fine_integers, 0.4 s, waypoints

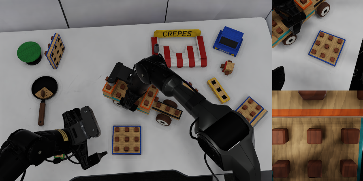R 394 -22 77, 11 23 -97, 88 -47 -1, 95. L 225 83 197, 29 -49 -82, -93 -36 -11, 99. Camera 24 -13 940, 40 -2 -92, -6 -100 0
39359,-2178,7744,-25584,-15363,-3204,9525,22489,8345,19664,22668,-16120,7927,9860

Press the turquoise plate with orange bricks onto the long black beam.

39445,-2136,7342,-25608,-15548,-3283,5452,22487,8345,19686,22665,-16118,7937,9919
